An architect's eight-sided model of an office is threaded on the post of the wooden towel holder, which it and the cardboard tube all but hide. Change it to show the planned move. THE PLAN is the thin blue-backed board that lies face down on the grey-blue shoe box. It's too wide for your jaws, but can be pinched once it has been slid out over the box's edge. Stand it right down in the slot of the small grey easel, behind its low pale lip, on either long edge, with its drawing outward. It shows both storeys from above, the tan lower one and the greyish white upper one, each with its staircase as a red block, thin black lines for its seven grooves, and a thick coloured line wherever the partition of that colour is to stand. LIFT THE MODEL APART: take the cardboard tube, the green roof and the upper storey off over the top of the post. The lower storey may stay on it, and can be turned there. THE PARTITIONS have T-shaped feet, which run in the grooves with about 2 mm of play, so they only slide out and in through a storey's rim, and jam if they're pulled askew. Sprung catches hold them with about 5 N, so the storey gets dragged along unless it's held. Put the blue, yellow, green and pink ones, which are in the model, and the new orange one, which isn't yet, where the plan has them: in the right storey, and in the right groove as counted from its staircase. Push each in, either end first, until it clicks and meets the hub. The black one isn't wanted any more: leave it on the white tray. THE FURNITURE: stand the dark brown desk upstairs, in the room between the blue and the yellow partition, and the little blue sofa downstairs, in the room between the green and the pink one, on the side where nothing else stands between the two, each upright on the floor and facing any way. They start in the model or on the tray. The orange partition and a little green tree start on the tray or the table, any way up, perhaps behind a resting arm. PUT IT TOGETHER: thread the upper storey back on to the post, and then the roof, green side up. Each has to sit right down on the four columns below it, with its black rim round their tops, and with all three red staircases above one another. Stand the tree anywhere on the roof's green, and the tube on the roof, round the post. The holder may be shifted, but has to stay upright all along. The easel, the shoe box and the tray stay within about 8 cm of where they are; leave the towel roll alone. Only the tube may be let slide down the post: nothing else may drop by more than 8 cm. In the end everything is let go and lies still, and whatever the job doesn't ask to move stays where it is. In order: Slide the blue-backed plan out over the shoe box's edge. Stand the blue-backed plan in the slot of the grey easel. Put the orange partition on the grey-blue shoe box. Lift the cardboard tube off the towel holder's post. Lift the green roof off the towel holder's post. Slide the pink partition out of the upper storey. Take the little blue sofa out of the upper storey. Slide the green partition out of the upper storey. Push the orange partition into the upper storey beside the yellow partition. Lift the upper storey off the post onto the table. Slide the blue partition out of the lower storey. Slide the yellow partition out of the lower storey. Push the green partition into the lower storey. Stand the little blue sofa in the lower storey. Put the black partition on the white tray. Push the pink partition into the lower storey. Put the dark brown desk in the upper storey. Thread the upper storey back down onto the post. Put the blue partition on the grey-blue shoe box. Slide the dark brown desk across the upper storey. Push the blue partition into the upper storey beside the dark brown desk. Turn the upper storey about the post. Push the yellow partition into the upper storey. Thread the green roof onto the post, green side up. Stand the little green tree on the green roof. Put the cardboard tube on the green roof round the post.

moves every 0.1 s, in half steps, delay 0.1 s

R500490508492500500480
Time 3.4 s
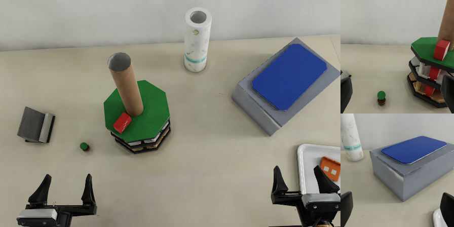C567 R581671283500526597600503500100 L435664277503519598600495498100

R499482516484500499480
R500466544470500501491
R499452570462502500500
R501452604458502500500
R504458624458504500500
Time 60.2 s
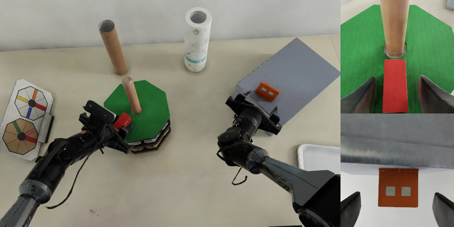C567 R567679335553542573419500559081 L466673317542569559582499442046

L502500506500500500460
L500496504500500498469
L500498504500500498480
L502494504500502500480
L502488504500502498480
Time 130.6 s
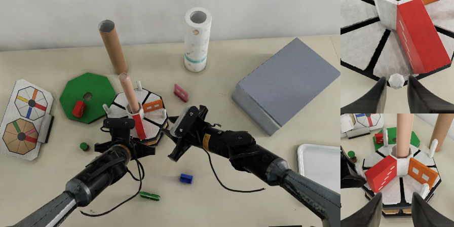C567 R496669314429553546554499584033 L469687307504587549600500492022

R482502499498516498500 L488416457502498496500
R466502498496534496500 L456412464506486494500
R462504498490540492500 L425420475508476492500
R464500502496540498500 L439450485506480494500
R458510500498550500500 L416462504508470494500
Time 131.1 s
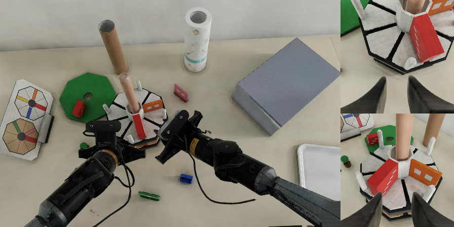C567 R491669312440558555568501573033 L460671301501585553600497501022

R446512500502562502500 L389468521508460494500
R436512495508568502500 L364464532512450495500
R442518491510570504500 L360462532514448495500
R464518492508558504500 L393462525514458495500
R478514495508546504500 L421462520516468495500
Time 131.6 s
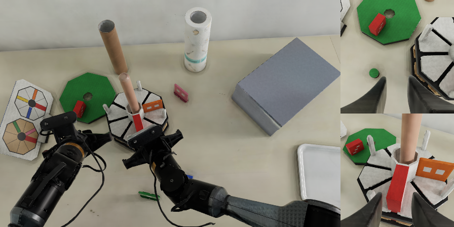C567 R478674308465556576591500542033 L435666306485582556594495533022

R492506500506526502500 L457470514512484495500
R500500506504516502500 L482476509510492496500
R502500506502508500500 L494480506508498496500
R502500506 L500484504508500496500
R502500506 L500484504508500498500
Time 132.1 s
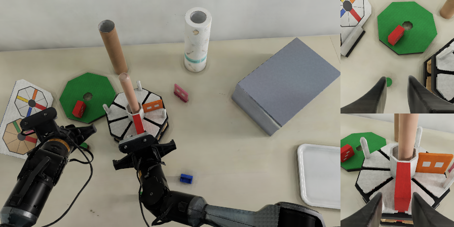C567 R477674308472554580595500533033 L430664307482580557592493540022

R502500506 L502486504506500496500
R502500504 L502490504
L500494502
L502496502
hold
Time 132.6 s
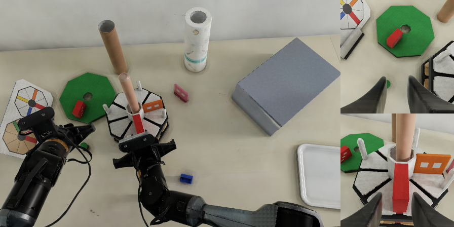C567 R478674309474553581595499531033 L431662308483579559591490539022

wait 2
R497506512
R497510522500502500500
R492518540500504500500
R489524558
R487528561
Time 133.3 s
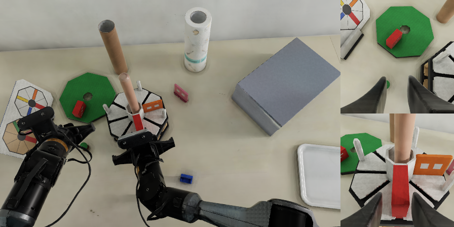C567 R477677313477554581596499528033 L431662308483579559591490539022

R483530557500498500500
R482522543
R485514531
R489502514500496500467
R492494502500496500467
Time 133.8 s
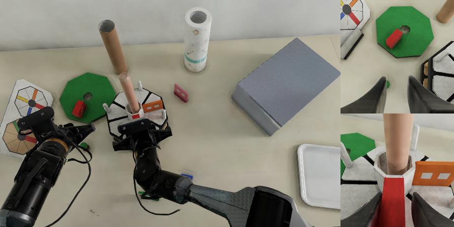C567 R475682321478554581596500527022 L431662308483579559591490539022

R496494500502496500479
R498494500502496500479
R498492500500498500479
R498488500
R498478500
R498468500
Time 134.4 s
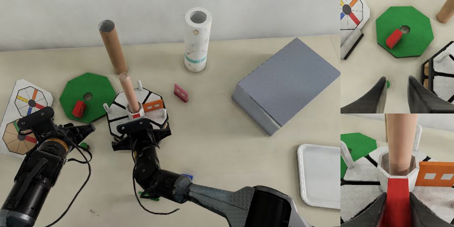C567 R475682321478555581596499527022 L431662308483579559591490539022

R500452500502496502490
R502438500504494504490
R504424502504492504490
R504416502506490504490
R504426504504492504490
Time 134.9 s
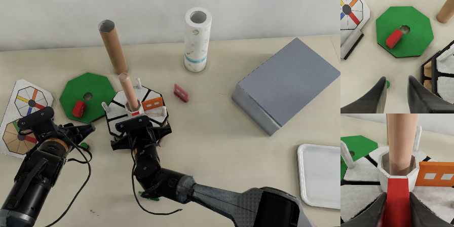C567 R476675321476555580596498530022 L431662308483579559591490539022

R500438504504492506490
R498456504502494504490
R498468502502494504490
R496474502504496504490
R496474502504496506490
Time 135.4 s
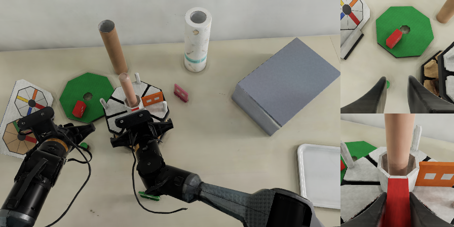C567 R476671321475555580595498531022 L431662308483579559591490539022

R496474502504496506490
R496474502504496504490
R498480502
R500486504
R498492502
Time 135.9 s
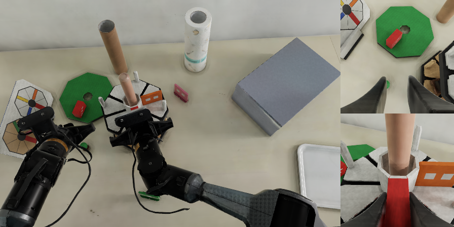C567 R476668321473554580595500532022 L431662308483579559591490539022

hold
hold
hold
R500484500500498500490
R502470500500496500490
R504436500500492500490
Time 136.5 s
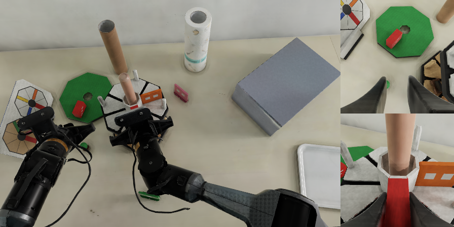C567 R476666321472553580594499533022 L431662308483579559591490539022

R506412500500488502490
R508396498498486502490
R508392498498486500490
R506394496498486500490
R506398496498486498490
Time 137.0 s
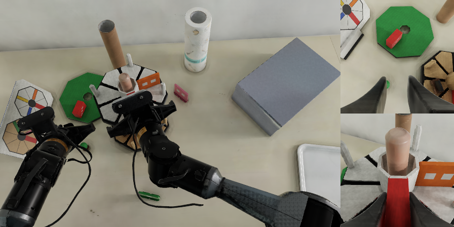C567 R477644322464552578591500542022 L431662308483579559591490539022

R508398496496486498490
R508398496496486498490
R508400496496486498490
R506402494496484498490
R502428496496486498490
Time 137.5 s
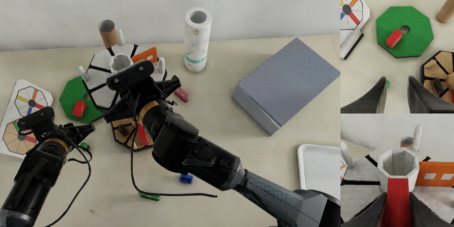C567 R479619323457551575587500550022 L431662308483579559591490539022

R496458496496488496490
R508490506494494496490
R521508517492498496490
R560514535492500498490
R592508546494502500490
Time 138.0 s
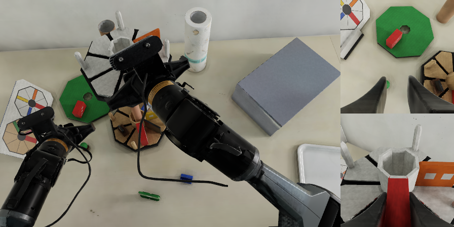C567 R484613326457553573586499552022 L431662308483579559591490539022

R614516547
R616524543
R605554531504492502490
R591580520504490500490
R570606507504488502490
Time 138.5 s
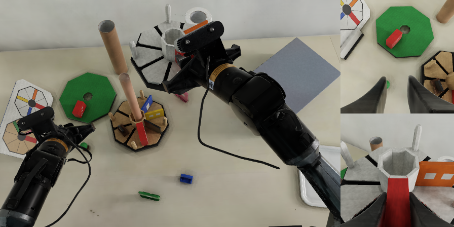C567 R512620334459555573586498551022 L431662308483579559591490539022

R554620498504490504490
R539628488504494508490
R531630481506498508490
R529628475506504510490
R529628471504508510490
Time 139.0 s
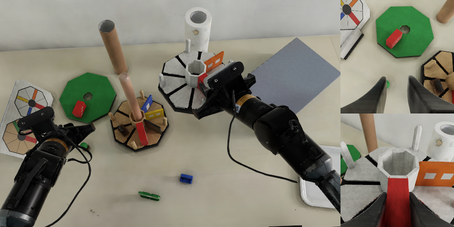C567 R523650330456556571584497554022 L431662308483579559591490539022

R534624465504516510490
R534618464502520510490
R523576475504518508490
R533576471502526504490
R546594464500534504490
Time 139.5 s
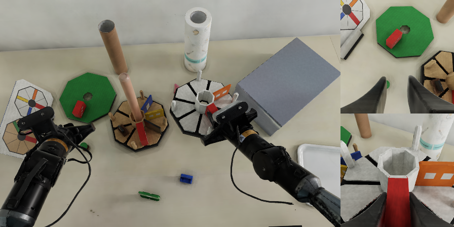C567 R530671322461554575589500546022 L431662308483579559591490539022

R566614451498548500490
R581622446496558498490
R576606455498558498490
R570590467502554498490
R547570482504538500490
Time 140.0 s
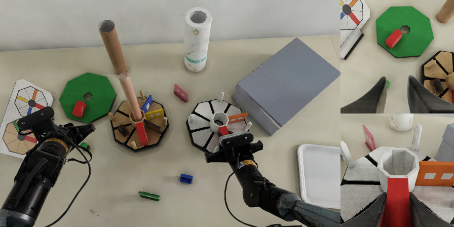C567 R542693312487555583599500516022 L431662308483579559591490539022

R531558489504522500490
R520542495502512498490
R514530495502506498490
R510518496
R510512494
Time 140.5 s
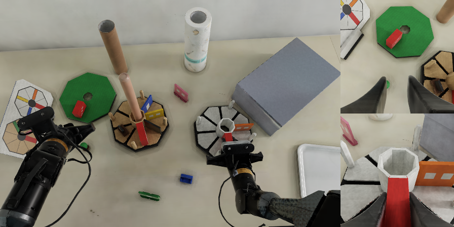C567 R544700312494553584600502506022 L431662308483579559591490539022

R512510495
R512510495500502494490
R512510495500502494490
R512510495500502494490
R512508495
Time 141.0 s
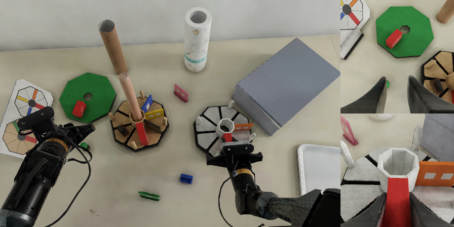C567 R545700311494553585600500507022 L431662308483579559591490539022

R508506496
R506502498
hold
hold
hold
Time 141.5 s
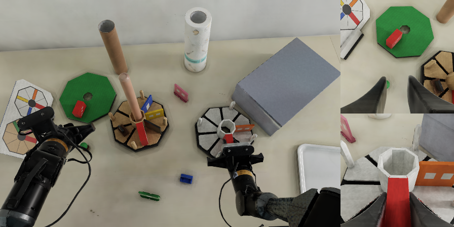C567 R545701311495553585600499506022 L431662308483579559591490539022

hold
hold
hold
R500502500500500500514 L516514497496506502500
R500500500500500500512 L534530492492512502500
R500500500500500500509 L571564483484526503500
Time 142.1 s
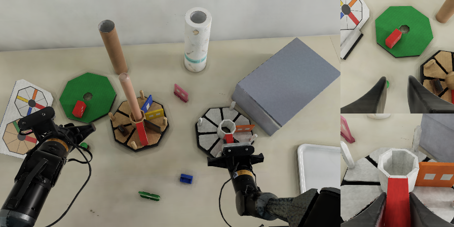C567 R546700311495552585600499506033 L433662308485579559592490537022

R498504498 L595598474476536505500
R500498490 L610618467474542505500
R501492480 L614622463476546505500
R502478458 L614618463480546505500
R505466440 L614616465482546507500
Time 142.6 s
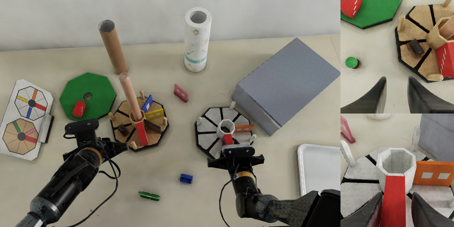C567 R545699308495552585600500506033 L455683302499588548599496509022

R507466442 L591594472484536505500
R508474450 L569574479488528505500
R505486470 L537544486492516504500
R501494484 L514524491496508504500
R500496494 L502510496
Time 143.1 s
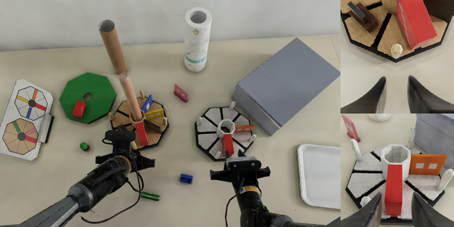C567 R547694300496553585600500505033 L469696299505591541600499492022

R498498498 L500508496
L498508496
L498506496
L498506496
L498504498
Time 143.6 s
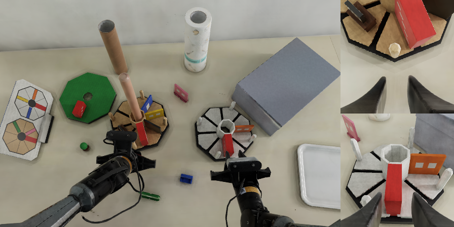C567 R547694299496552585600500505033 L469697299504591541600499491022

L498504498
L498504498
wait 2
L500504504
L500506510
L499510524500502498500
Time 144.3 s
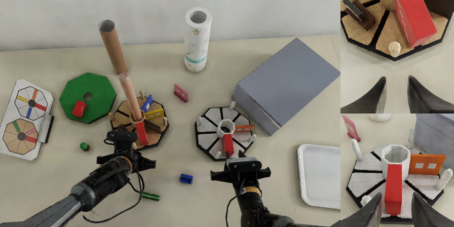C567 R546694299496552585600500505033 L469698299504592540600500490022

L498512536
L502510544
L506510546
L508508544
L506508542
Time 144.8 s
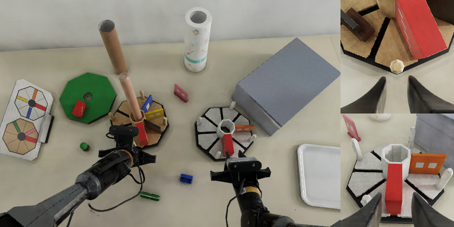C567 R546694299496553585600500505033 L469702305504592539599500488022

L504504536
L505502530
L503496516502500498478
L502492506502500498478
L502490504502498498488
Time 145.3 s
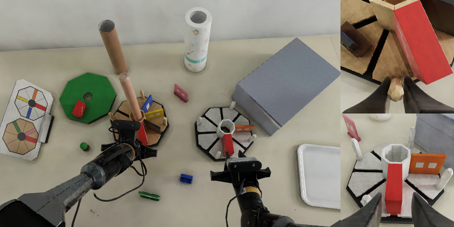C567 R546694299496553585600500505033 L469704309505592539599500488012

L502490504502498498488
R492492506496490498484 L498492504502502498488
R485484511494482496484 L494494506502506498490
R461476524490464490492 L486494507502516498490
R438470535489450485500 L480494507502526498490
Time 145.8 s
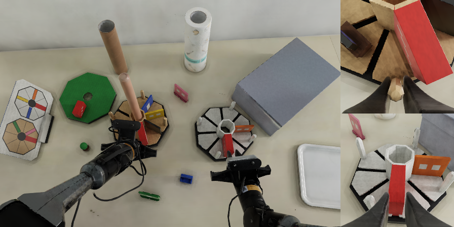C567 R545692300490556582599498514017 L469704309506592539599500484012

R416472546485438481500 L476494507502530498490
R406478550485432479500 L474494507502532500490
R405484556483432479500 L474494509502530500490
R409492558481432477500 L474494509500530500490
R419502560481432477500 L474494509500530500490
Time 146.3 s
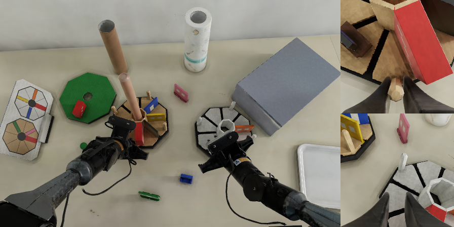C567 R527688311464568564582491556017 L465704311515592537593500462012

R425506561481432477500 L474494509500532500490
R431508561483432481500 L471494513500538500490
R435508559483432483500 L471496517500544500490
R439508557483430487500 L471496527500554500490
R440508553484430489500 L470494533500562498490
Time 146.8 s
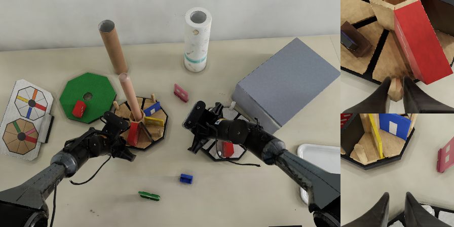C567 R511690324449580532544492589017 L458704314524592531579500439012

R440510543486430491500 L470494537500570498490
R436508535488432493500 L472494539500572498490
R449506522490446496500 L481494531500560498490
R461504512492458498500 L487494523500546498490
R480504505496476500500 L494494510500528498490
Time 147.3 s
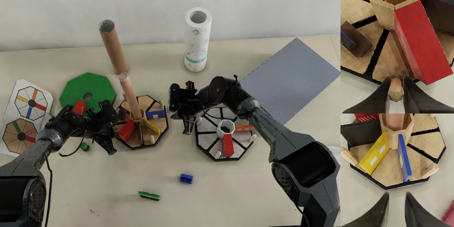C567 R499692331445584503503498600017 L453704321535592519547500412012

R490502504498490500500 L496494502500516498490
R496500502 L498494500498508498490
R496498504 L500494498
R494498504 L500494498
R494498504 L500496498
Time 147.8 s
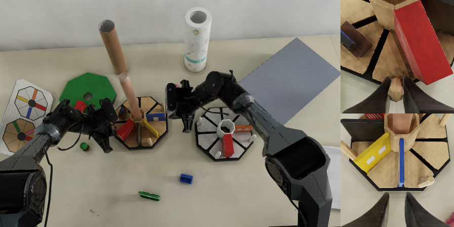C567 R499692331446584501498498600017 L453704322536592517542500409012

R496498502 L500496500
L502496500
L502496502
L502496502
L500496502
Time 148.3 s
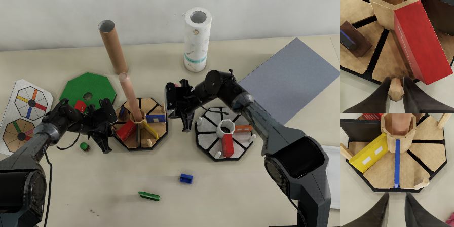C567 R498692332446584500498498600017 L453704321537592515541499409012

L500496504
L500498504
R492508500 L500498502
R486516499498500500500
R474532501496500498500
R464544500
R460548500
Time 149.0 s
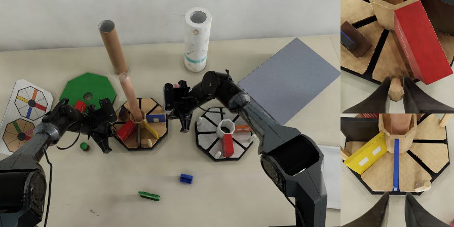C567 R496697332447584498497501600017 L453704321537592515541499409012

R464550500
R472536505
R478524507
R488506507502502502483
R494494508504502502483
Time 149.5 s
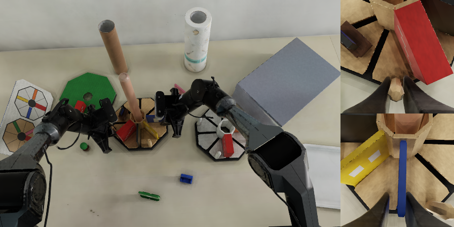C567 R491705331448585497496502600006 L453704321537592515540499408012

R498492506502502502495
R498492506502502502495
R502494504502502500495
R508494504
R520496503502502496495
R532498501500502494495
R548498502500502494495
R564500505500502494495
R576500505
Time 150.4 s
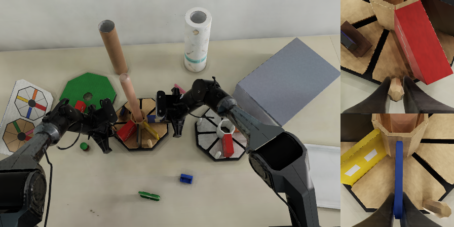C567 R494705331448586497498503600006 L453703321537592515540498408012

R580500506
R576500505504500500495
R572498505
R556498505504498504495
R540498506504498506495
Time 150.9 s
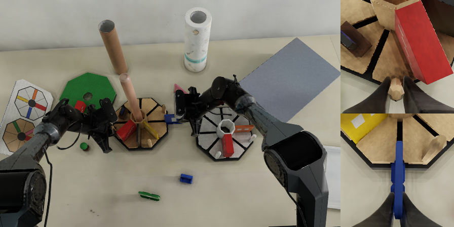C567 R508705332449586497498502600006 L453703322537592515541499409012

R524496503
R514496501
R512498499
R510498498
R512498501
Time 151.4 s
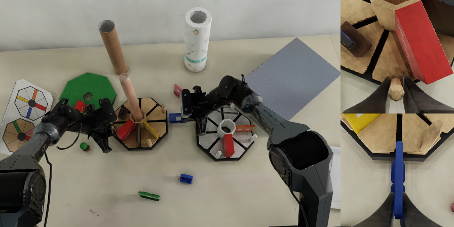C567 R510704332447585497496501600006 L452703322537592516541499409012

R508500500
R506500500
hold
hold
hold
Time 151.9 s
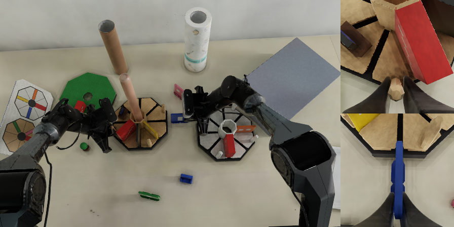C567 R511704332447585498497501600006 L452703322537592516541499409012

hold
R500488498504504502495
R500474494506508504495
R489446469512526511495
R478420449519542515495
R486428421519560513495
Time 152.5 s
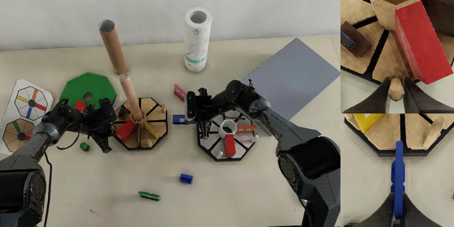C567 R513698327445583508508496600006 L452703322537592516541499409012

R495448400517568513495
R521490385510572508495
R542518380504572506495
R556536380502568506495
R561542383500564506495
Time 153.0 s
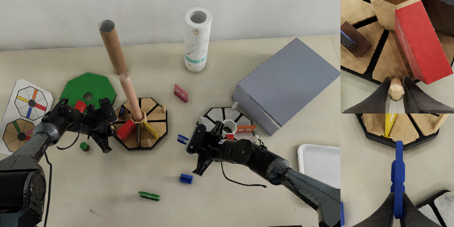C567 R518697301455581539553489584006 L452703322537592516541499409012

R561540383499562512495
R560534381501562518495
R547530398497554520495
R536530416491548518495
R516534453486532509495
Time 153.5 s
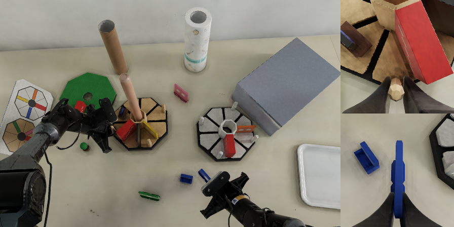C567 R531706276468580551581495558006 L452703322537592516541499409012

R503540478484518499495
R496536492486506495495
R490526496490500496495
R484512497494498500495
R484508497
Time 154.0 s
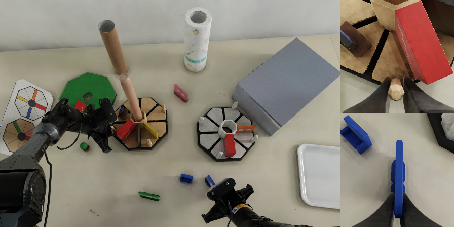C567 R533711274473583549586498551006 L452703322537592516541499409012

R488508493
R488508493
R488508493
R488508493
R490508492
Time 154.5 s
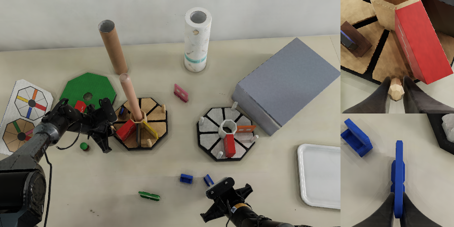C567 R532711274473583549586498551006 L452703322537592516541499409012

R494506492
R496506494
R496506494
R496506494
R498506494
R498506494
R498506494
R500506492
R500506494
R500506494
R500506494
R500506492498498498514
R500506492498498498512
